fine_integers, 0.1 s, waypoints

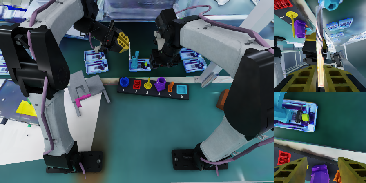R 371 -105 91, 21 10 -97, 16 -99 -7, 46. L 405 35 173, -15 -86 -49, 97 -23 11, 9. Camera 22 2 590, 41 -1 -91, -2 -100 0
37144,-10498,9135,-30306,-2295,-3406,4574,40541,3498,17285,18039,13339,-9467,920

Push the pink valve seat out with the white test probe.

37200,-10501,9171,-30394,-2271,-3455,4594,42653,2521,18431,16906,13962,-9857,0
